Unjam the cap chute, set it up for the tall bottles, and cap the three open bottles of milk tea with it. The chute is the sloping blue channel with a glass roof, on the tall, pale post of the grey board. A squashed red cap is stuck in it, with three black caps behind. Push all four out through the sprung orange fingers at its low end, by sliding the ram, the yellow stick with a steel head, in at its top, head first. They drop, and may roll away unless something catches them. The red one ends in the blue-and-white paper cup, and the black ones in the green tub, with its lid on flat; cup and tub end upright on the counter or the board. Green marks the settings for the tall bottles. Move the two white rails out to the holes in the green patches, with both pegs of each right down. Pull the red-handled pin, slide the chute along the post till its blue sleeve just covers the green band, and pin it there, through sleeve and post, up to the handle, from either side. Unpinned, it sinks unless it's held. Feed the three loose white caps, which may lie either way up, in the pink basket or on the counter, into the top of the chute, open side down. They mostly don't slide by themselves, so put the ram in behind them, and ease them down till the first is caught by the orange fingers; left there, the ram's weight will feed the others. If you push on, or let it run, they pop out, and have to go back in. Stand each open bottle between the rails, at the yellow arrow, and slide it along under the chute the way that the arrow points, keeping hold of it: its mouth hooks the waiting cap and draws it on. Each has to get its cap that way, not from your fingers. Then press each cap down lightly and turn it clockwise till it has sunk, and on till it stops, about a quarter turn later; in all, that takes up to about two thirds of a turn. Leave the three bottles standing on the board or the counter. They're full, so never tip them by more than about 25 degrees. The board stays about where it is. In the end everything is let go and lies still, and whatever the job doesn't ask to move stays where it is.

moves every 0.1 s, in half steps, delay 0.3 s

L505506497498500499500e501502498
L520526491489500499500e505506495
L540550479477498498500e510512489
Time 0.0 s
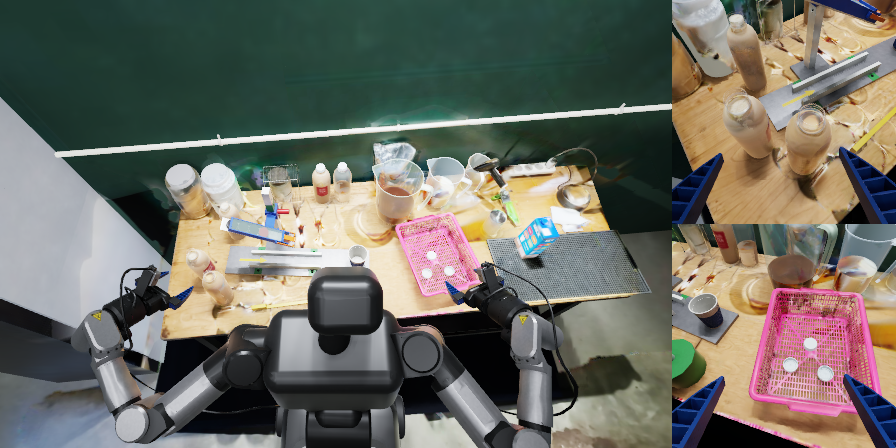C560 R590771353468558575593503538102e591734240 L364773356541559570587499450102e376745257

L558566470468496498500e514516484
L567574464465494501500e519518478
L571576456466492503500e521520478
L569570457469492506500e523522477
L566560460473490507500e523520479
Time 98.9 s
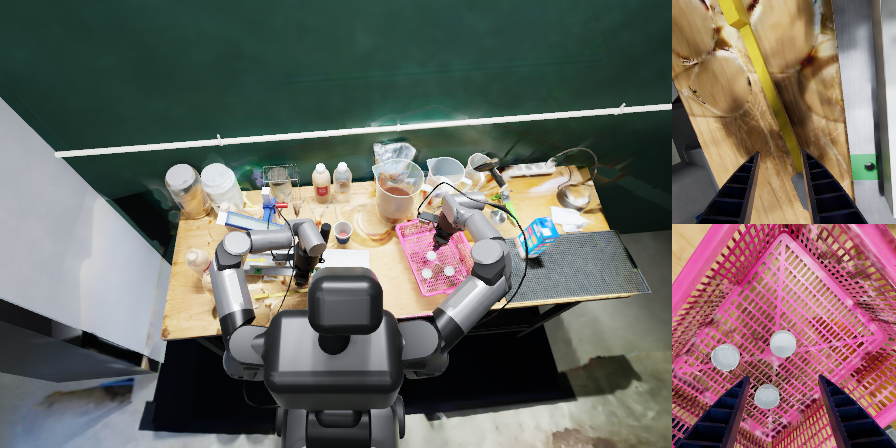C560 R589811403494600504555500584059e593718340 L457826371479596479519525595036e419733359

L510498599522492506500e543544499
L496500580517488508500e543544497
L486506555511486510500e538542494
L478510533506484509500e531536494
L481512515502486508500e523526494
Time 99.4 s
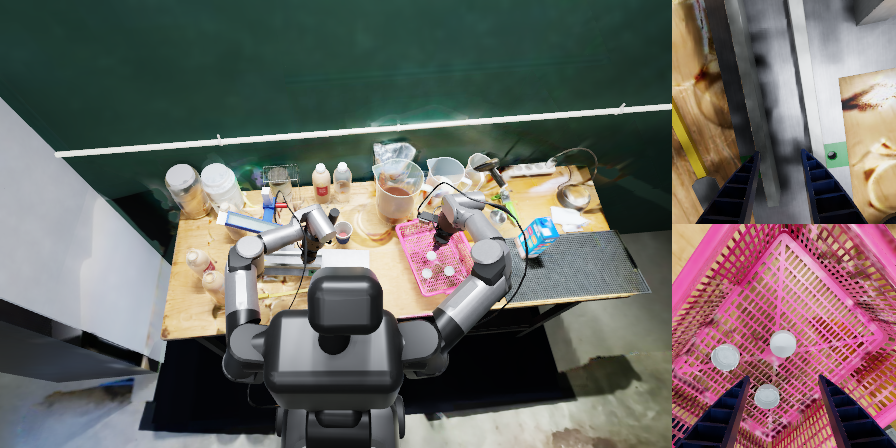C560 R589811403494600504555500584059e593718340 L461825399474597501516503599036e429742359

L487508506499492504500e517516495
L496504499e508506498
hold
hold
hold
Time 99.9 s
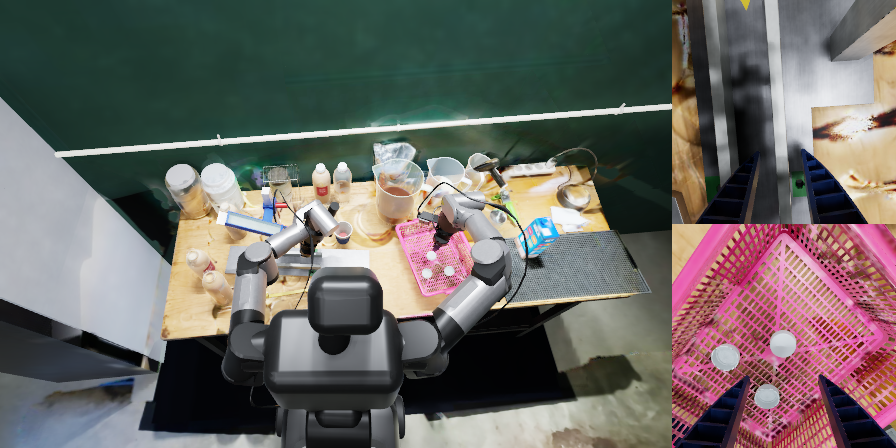C560 R589811403494600504555500584059e593718340 L456827406468595502506500600036e436749358

hold
L486514502499498504500e506506498
L462540504502498514500e515518494
L457548503502500516500e514522492
L477528498498500509500e509514496
L496506499
hold
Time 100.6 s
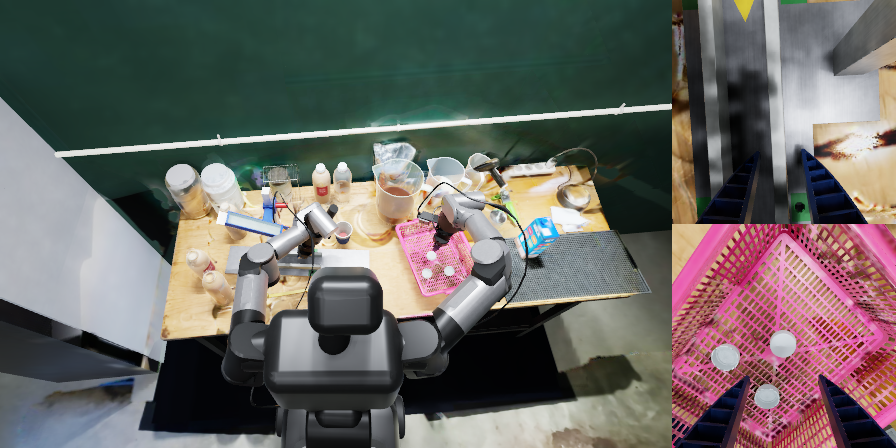C560 R589811403494600504555500584059e593718340 L452832407462593503505499600036e437751358

hold
hold
hold
L501498502500502500465
L501498502500502500465
L501498502502500499480
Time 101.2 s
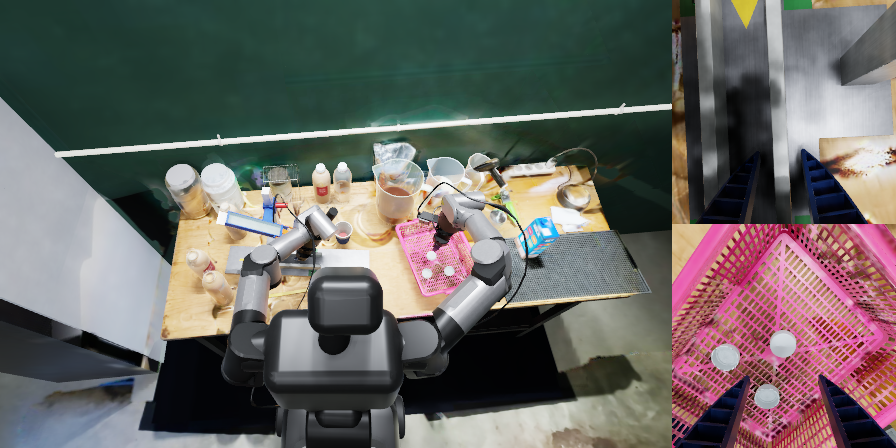C560 R589811403494600504555500584059e593718340 L450834406460592502505500600036e438753357

L500500500500500500489
L500500500500500500490
L500500500500500500490
hold
hold
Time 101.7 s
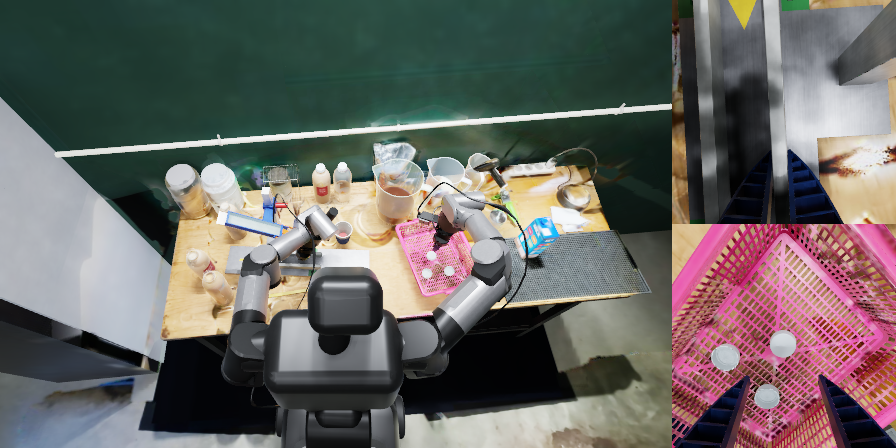C560 R589811403494600504555500584059e593718340 L450834407460592502506500600012e438752357

L500482500
L500466500
L500472506
L502486514504500499490
L502496516
L503498518
L502498516e513486503
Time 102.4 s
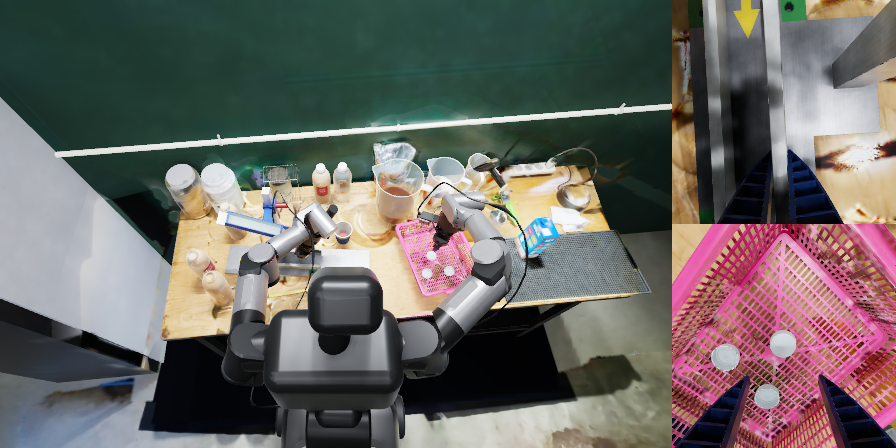C560 R589811403494600504555500584059e593718340 L450830407460592502506500600012e437750358

L502498514504500499490e511484503
L499496511
L497502505
L499506502
L501508502
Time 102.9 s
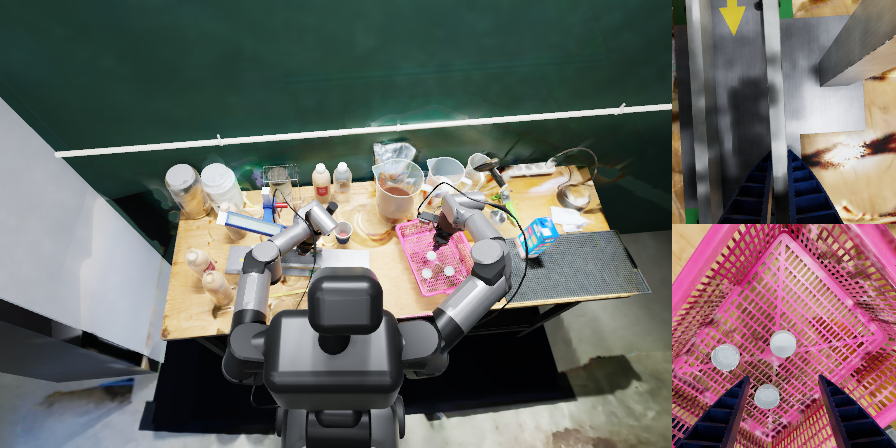C560 R589811403494600504555500584059e593718340 L450830410461592504506498600012e440749358

L500510500
L500510500
L498508501
L498508501
L498510499
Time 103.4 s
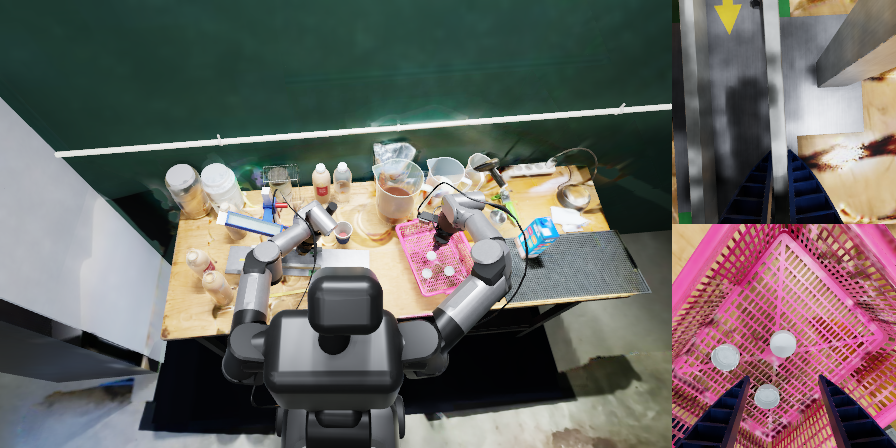C560 R589811403494600504555500584059e593718340 L450831411461592504505497600012e440749358

L499510498
L500510500
L500510500
L500510500
L500506500
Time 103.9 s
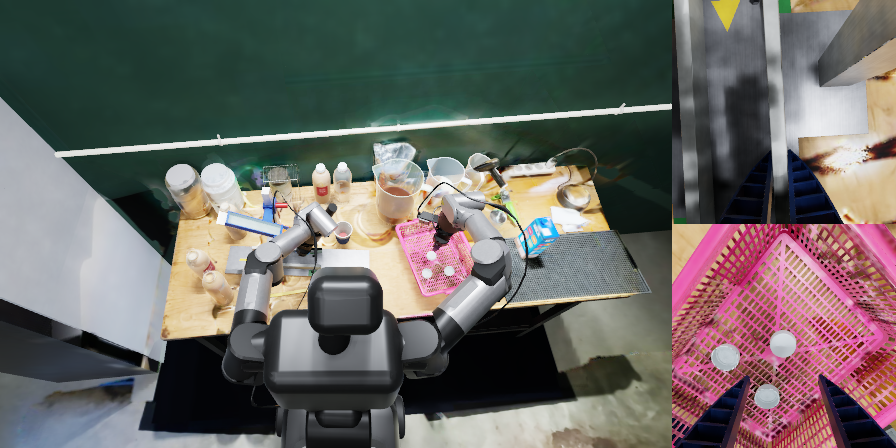C560 R589811403494600504555500584059e593718340 L450833411461592504505498600012e441750358

hold
hold
hold
L500502500500500500525
L500502500500500500525
L500502500500500500519
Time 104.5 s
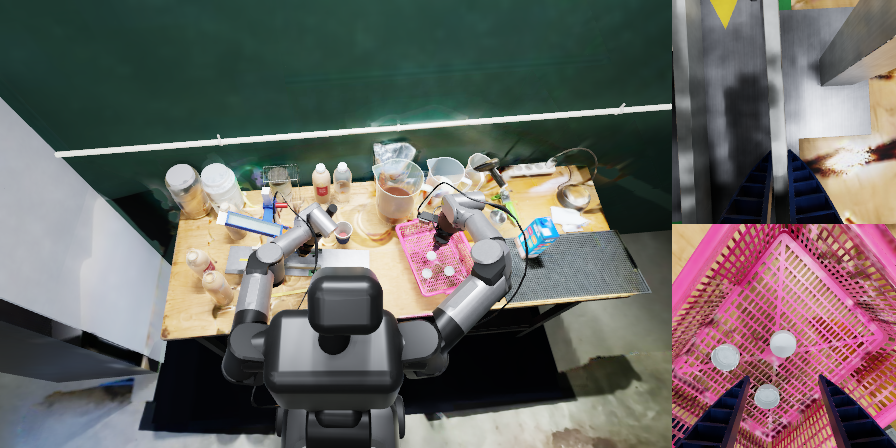C560 R589811403494600504555500584059e593718340 L450834411461592504505498600012e442750357

L499500498
L498500499
hold
hold
L520472491496500493500
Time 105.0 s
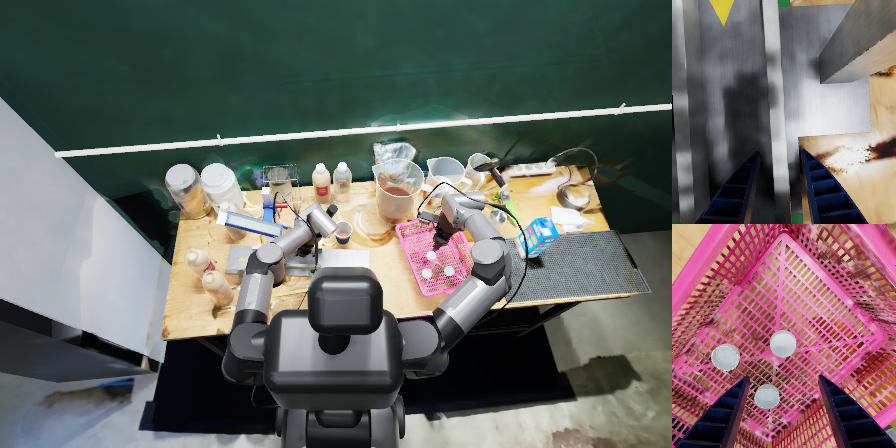C560 R589811403494600504555500584059e593718340 L451834411461592505506497600036e442750358

L545444482494500485500
L537454492497500488500
L513482501
hold
hold
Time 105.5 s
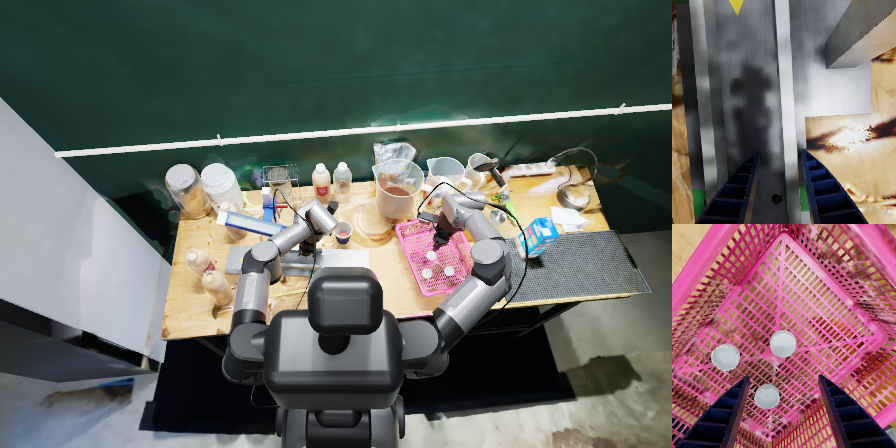C560 R589811403494600504555500584059e593718340 L455829409466594502506500600036e439748358

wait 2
L504496499e494498502
L507494496504502499500e484492502
L511492487506502498500e470486504
L504492476506502498500e462480506
L500496463e458476505
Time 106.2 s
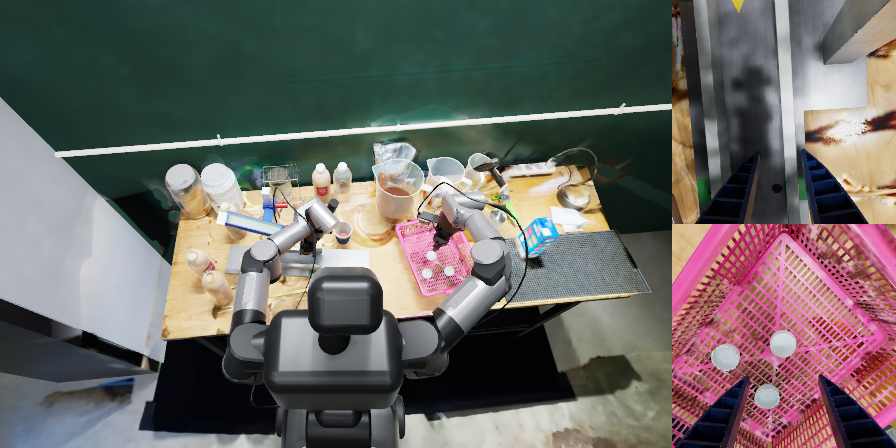C560 R589811403494600504555500584059e593718340 L456827408467594502505500600036e438746359

L492500448499502502500e459476502
L487504441497500503500e463478501
L482506447496498501500e467480500
L484504465e479486499
L493500487e492494500
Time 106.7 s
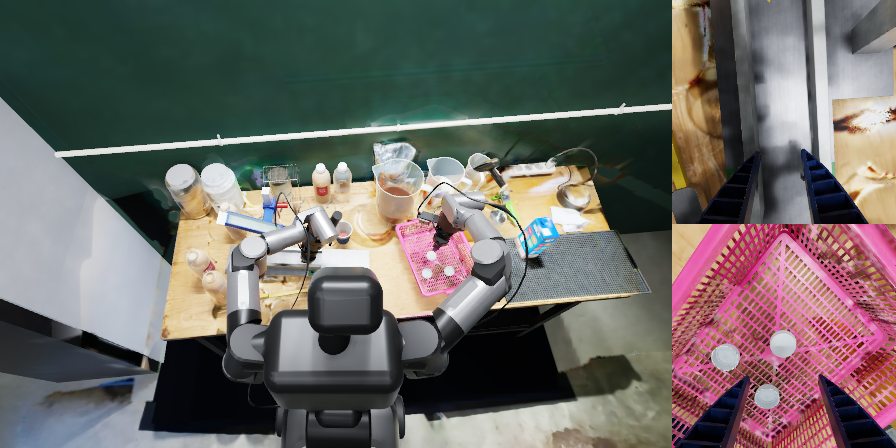C560 R589811403494600504555500584059e593718340 L457826398468595504506498600036e430742360

hold
hold
hold
hold
L486514502500500506500e508508500
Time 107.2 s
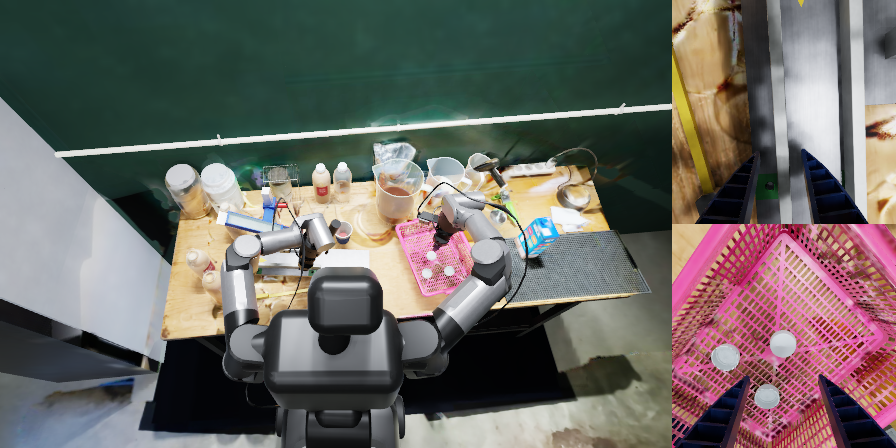C560 R589811403494600504555500584059e593718340 L455827392468595502505500600036e426740360

L464542503500500516500e518524499
L457550501501500518500e520530497
L476530496499500511500e508518498
L495508497
hold
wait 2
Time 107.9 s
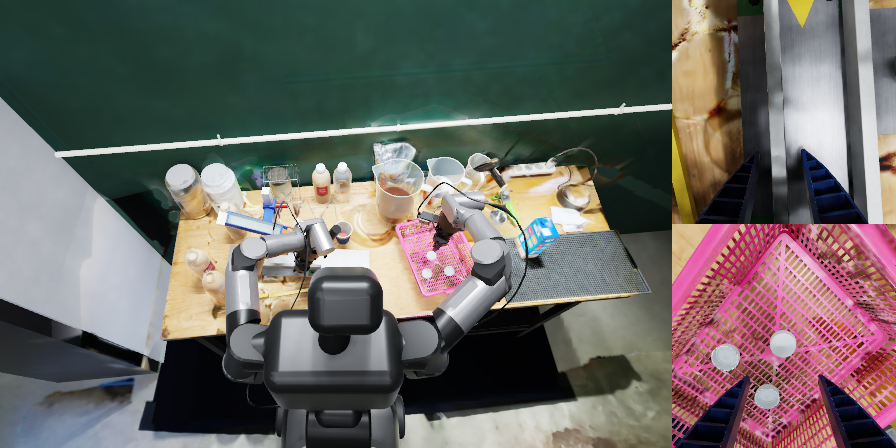C560 R589811403494600504555500584059e593718340 L449833393459591503505499600036e428743359

L499502498500500500464
L500502500500500500464
L500502500500500500479
L498502501500500500490
L498502501500500500490
L500502500500500500490
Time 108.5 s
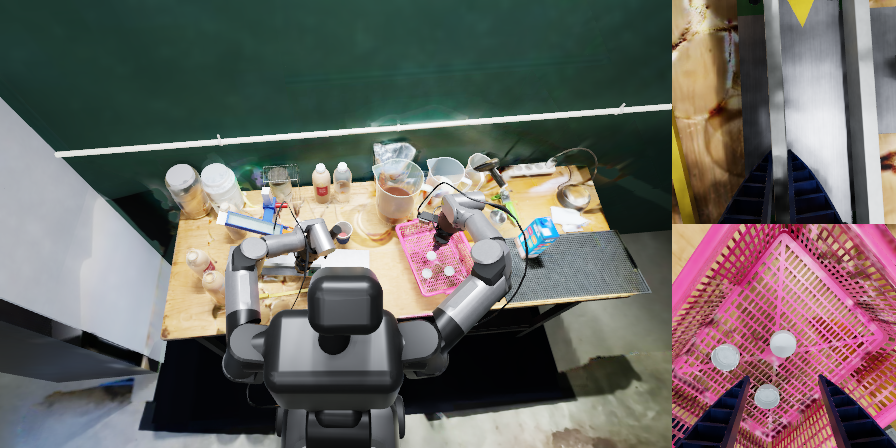C560 R589811403494600504555500584059e593718340 L449833393459591503505500600012e428743359

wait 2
L498484501
L498466499
L498470494
L501486489
L501496489
L500498492
L499498490
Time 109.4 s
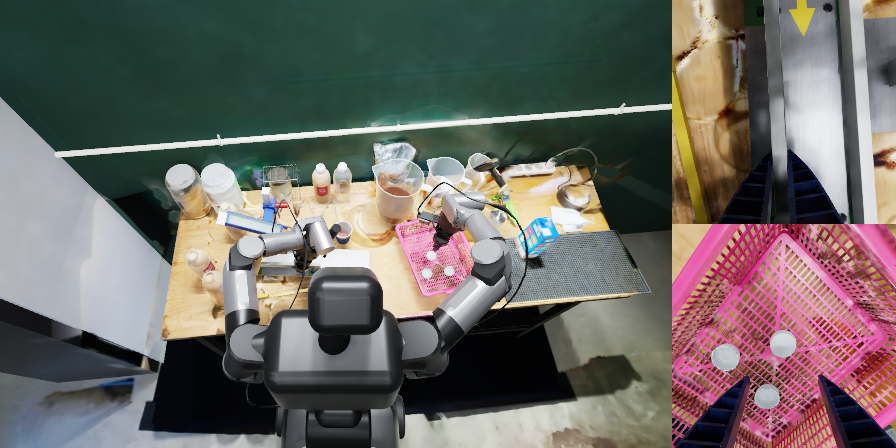C560 R589811403494600504555500584059e593718340 L449830392458591503505500600012e427741360

L499498488e496484501
L497500490e499482502
L497502497
L498506501
L498506501
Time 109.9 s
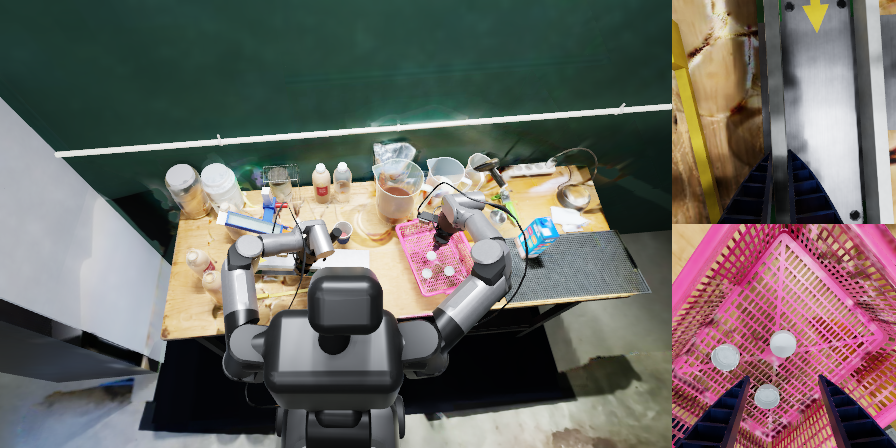C560 R589811403494600504555500584059e593718340 L449830389459591502505500600012e426739360

L498508501
L499510498
L499508498
L500508500
L498510501
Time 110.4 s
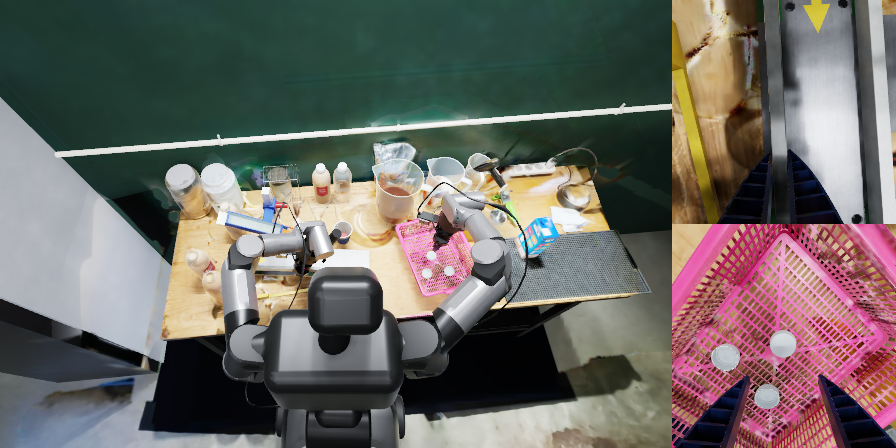C560 R589811403494600504555500584059e593718340 L449831389459591503505499600012e426739360

L499510498
L499510498
L500510500
L498508501
L498506501
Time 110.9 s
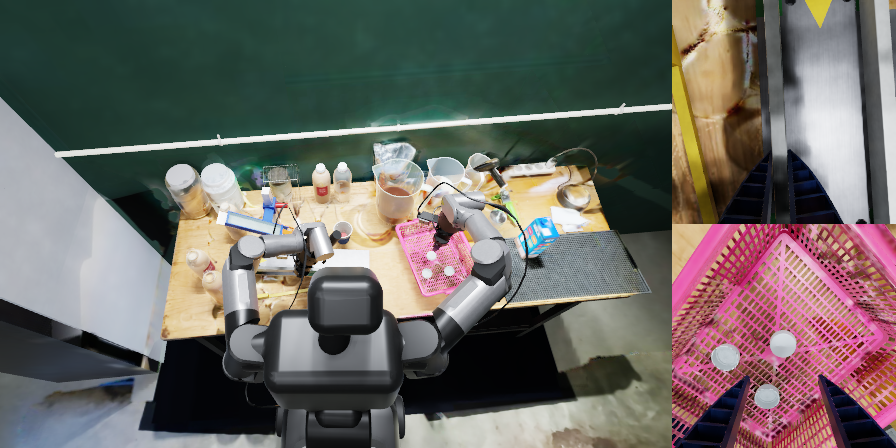C560 R589811403494600504555500584059e593718340 L449833389459591503505499600012e426740360

L499506498
L499504498
L499504498
L498506499
L498506499
L499504498
L499506498
L498506499500500500525
L499504498499500498525
L499502498500500500519
hold
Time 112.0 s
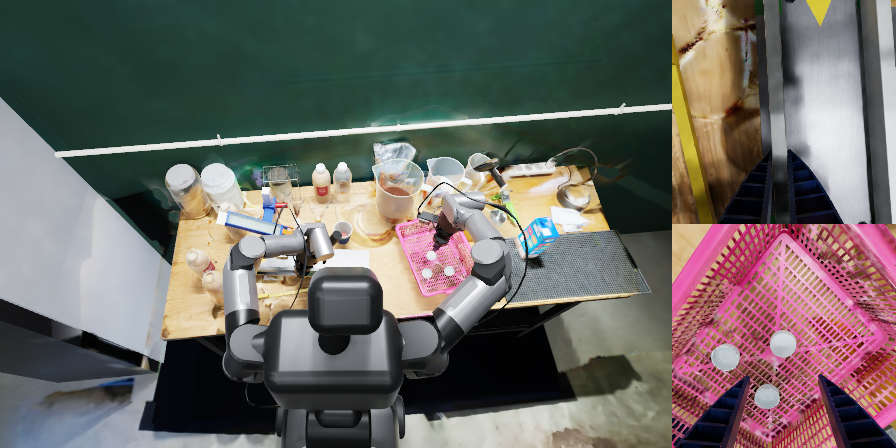C560 R589811403494600504555500584059e593718340 L449834389459591503505499600015e427741360

hold
hold
hold
L522472498499500490524
L547444498498500478524
L535456505500500484513
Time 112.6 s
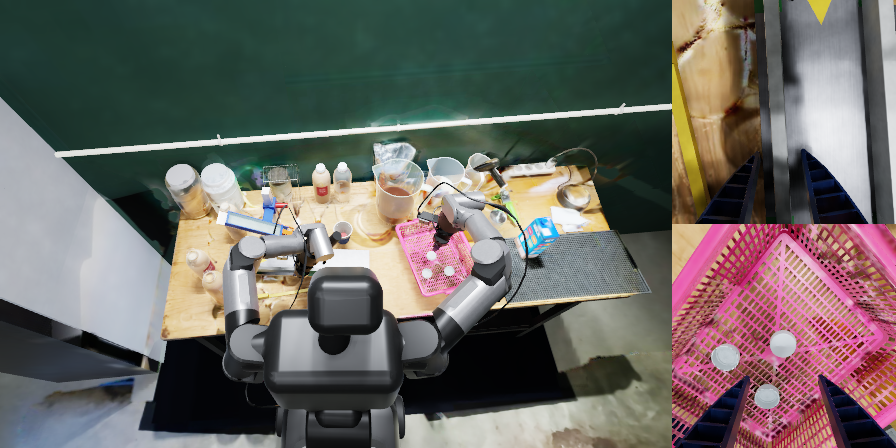C560 R589811403494600504555500584059e593718340 L449834389459591503505499600036e426741359

L511484503
hold
hold
hold
hold
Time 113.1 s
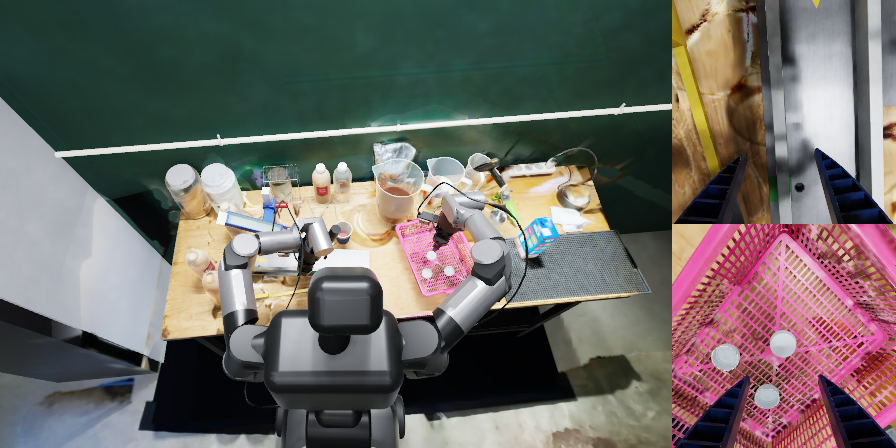C560 R589811403494600504555500584059e593719340 L455827388467594502506500600060e424737360

R501530502e496516507
R499598504e483554523
R499654496e475586529
R500636484e477578521
R503566487e489538507
R503514497
hold
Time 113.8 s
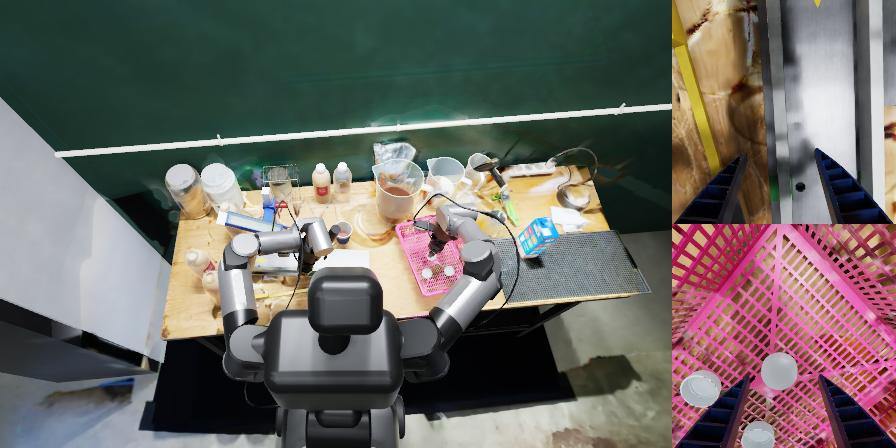C560 R589831404494600505554499584059e590727344 L455827388467595502505500600060e424737360

hold
hold
R500500500500500500463
R500500500500500500463
R500500500500500500477
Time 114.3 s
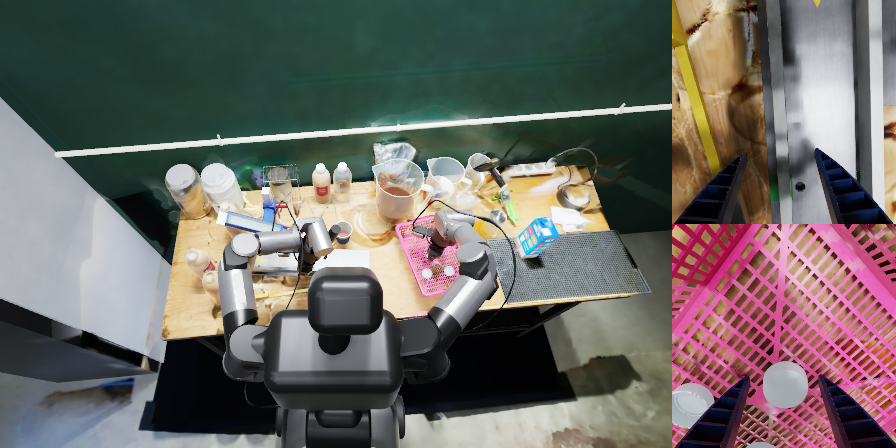C560 R589836403494600504555500584059e589732344 L455827388468595502505500600060e424737360

R500500500500500500484
R500500500500500500484
R500500500500500500484
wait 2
R500460500
R500420500
R502398508
R502400506
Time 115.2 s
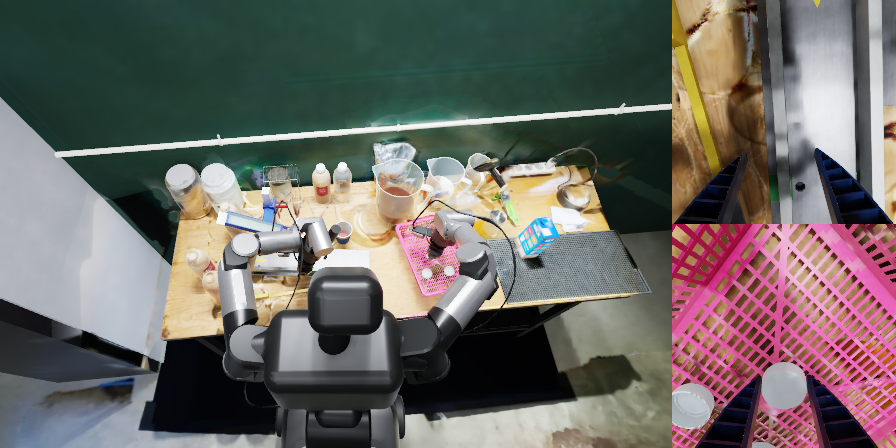C560 R589835402494600504555500584039e589730344 L455827388468595502505500600060e424737360

R501400504
R500398506
R500438506
R500478506
hold
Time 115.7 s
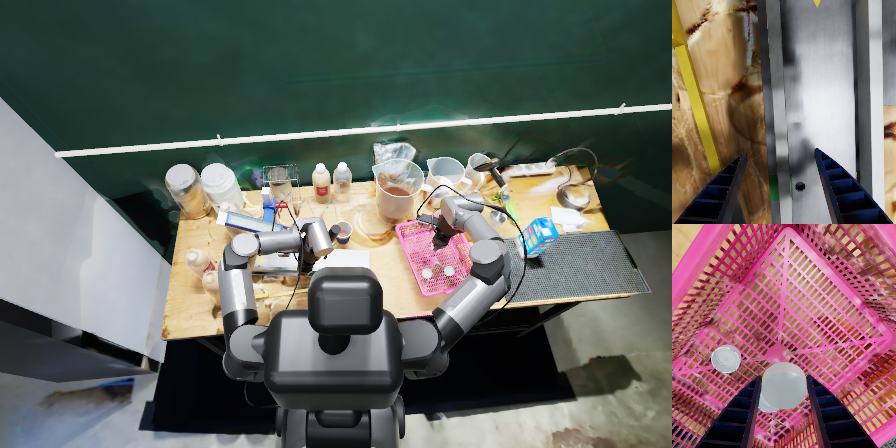C560 R589811402494600503555501584039e593718340 L455827388468595502505500600060e424737360

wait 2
L514500496497500495500e500502500
L551496482486502479500e500508500
L598484470473504460500e499514498
L633466465466506441500e499520498
L653440470466506426500e495522497
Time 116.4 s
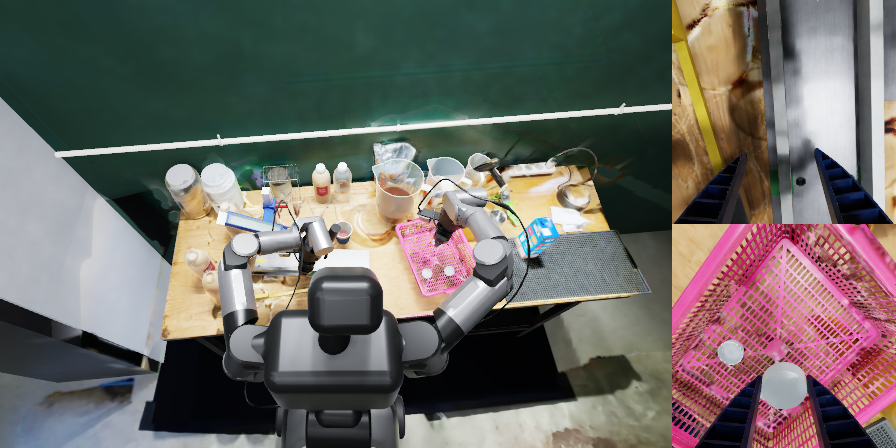C560 R589806403494600504554500584039e593715339 L458827387471596500506502600060e424737360

L650416481471506423500e493524496
L631402494478504425500e495522495
L600408503486500438500e495518495
L556440508492498461500e495512497
L519478503496500485500e499506498
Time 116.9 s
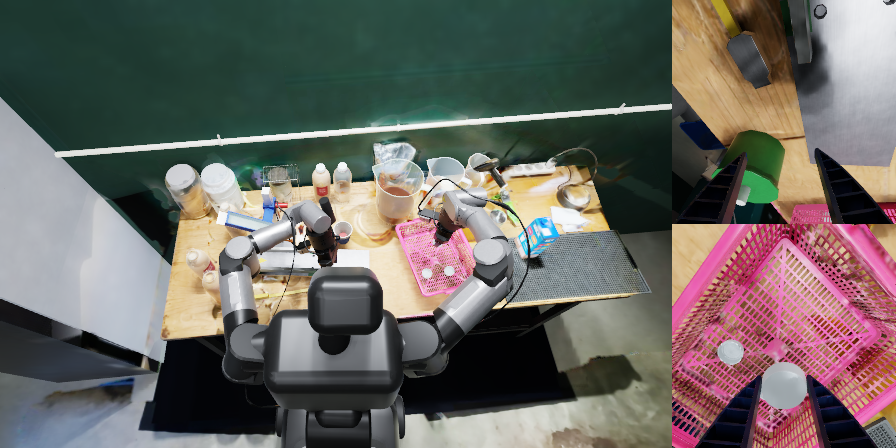C560 R589806403494600504555500584039e593715339 L493811380528592473523521595060e423741359

hold
L501504498
L499504498
L499504496
L499504496
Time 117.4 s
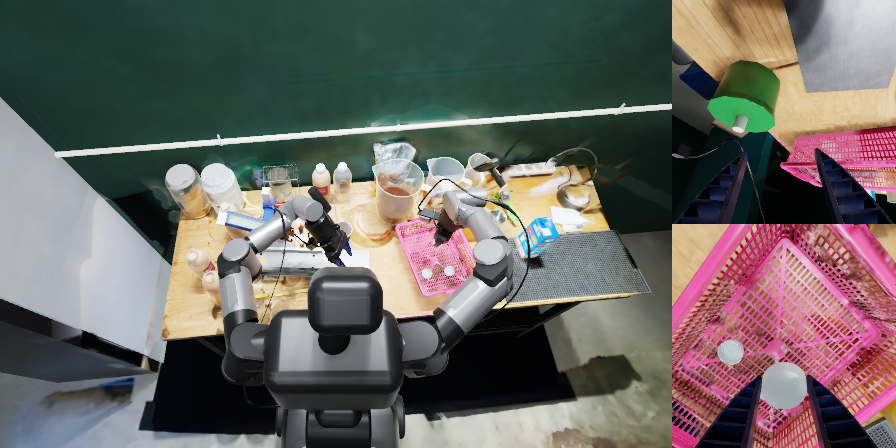C560 R589806403494600504555500584039e593715339 L504800382549581469528519594060e422743359

L499504498
L498504499
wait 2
L499504498
L499502498
hold
L501466498498506492500e498492501
L507380496494520469500e499474504
L507308496494530448500e502460506
L501332498498524453500e499464504
L498424499501510479500e498484501
L498486501
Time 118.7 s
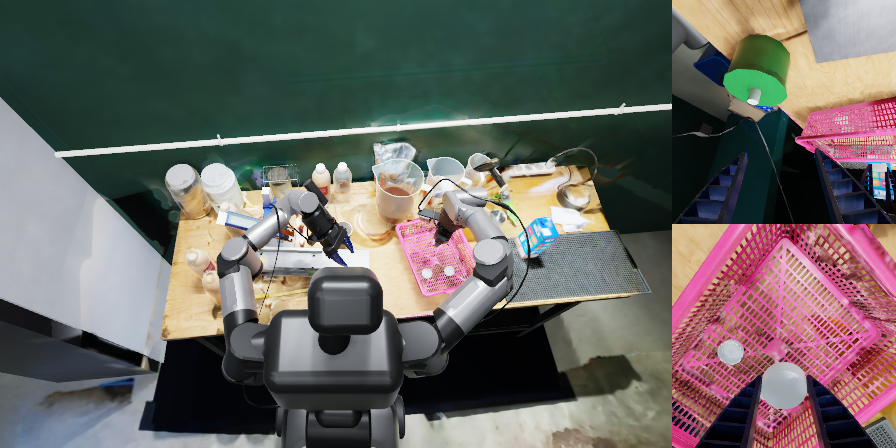C560 R589806403494600504555500584038e593715339 L504785380557572460541517590060e423741359

hold
hold
hold
R485498498501494502490e500498500
R448494493502474506490e501494498
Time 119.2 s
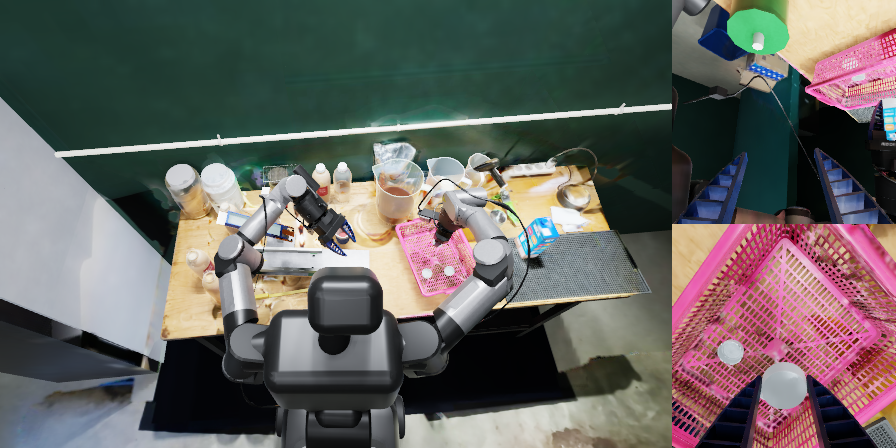C560 R589806403494600504555500584038e593715339 L504769380564562456550510586060e423737359

R406484488503452510490e503490495
R370472478504434514490e502488493
R356464466506424515490e504484491
R362460454510422514490e505484488
R381460449511428511490e507484488
R407466454509442510490e504488491
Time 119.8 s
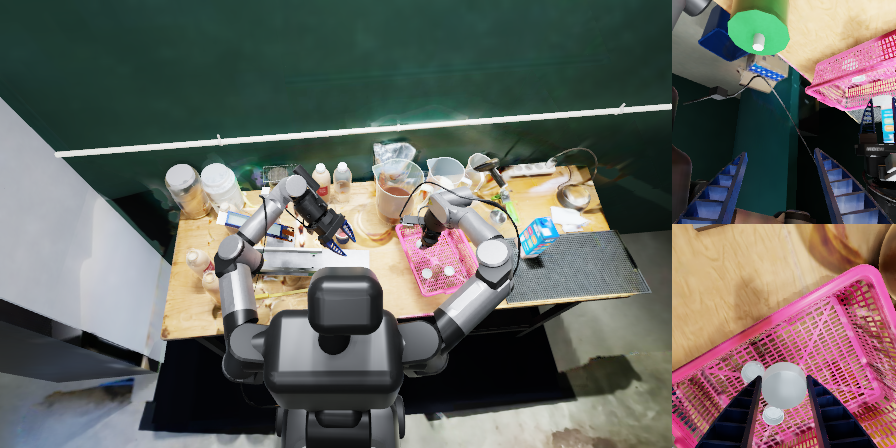C560 R568802399486599502519501598038e594713338 L504769380564563456550510586060e423737359

R445478471505464505490e501492496
R478490487502486501490e501498498
R495496497
hold
hold
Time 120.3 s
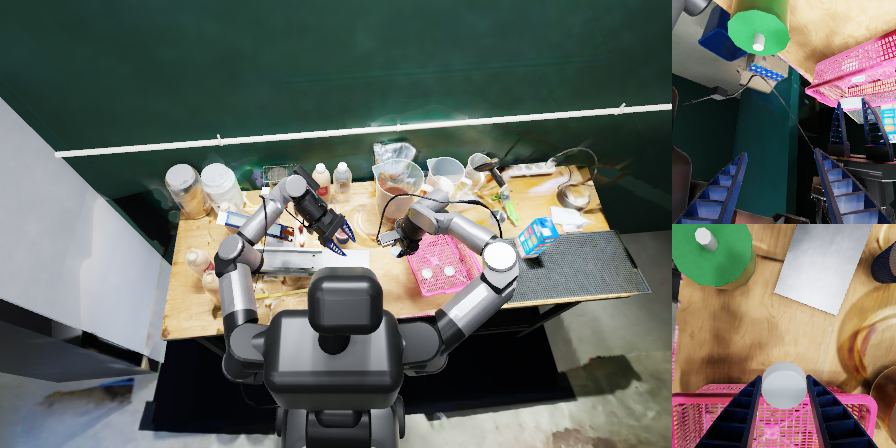C560 R545795389478598499470494595038e595710336 L504769380564563456550510586060e423737359

hold
R478492494503490503490e500500500
R424472477511460510490e497498503
R371448451521426515490e492494508
R353434429527412516490e488494509
R374438424526418514490e490494509
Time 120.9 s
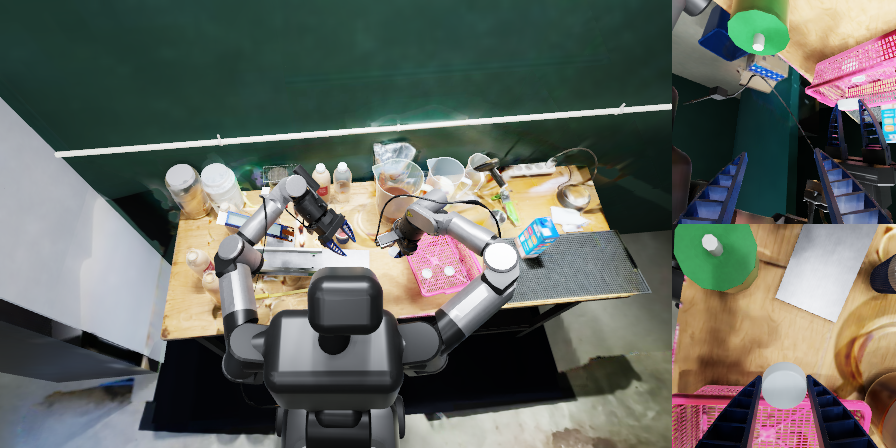C560 R541793387476597499462491592038e595710336 L504769380564563456550510586060e423737359

R419458443519444509490e491496506
R466484474507478502490e495498503
R490496494
hold
hold
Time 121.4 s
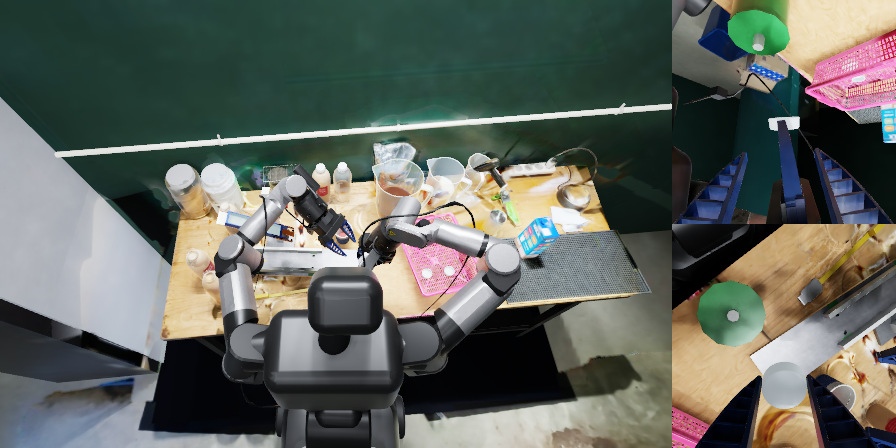C560 R515780373467594500419471552038e593709337 L504769380564563456550510586060e423737359

hold
L523524486e502516499
L567564455e509544496
L575574439498502499500e511552495
L537540459e505528497
L506510490
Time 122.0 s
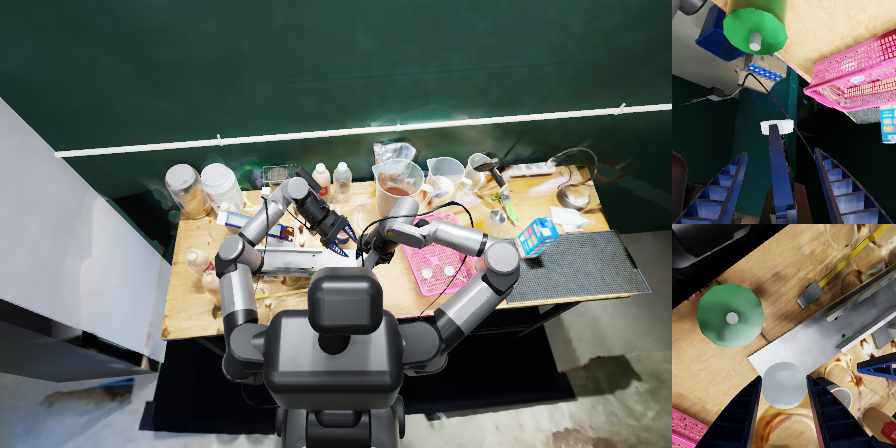C560 R514780372467594500419471550038e593709338 L508772378565563457549510587060e423738359

hold
hold
hold
L500500500500500500463
L500500500500500500463
L500500500500500500477
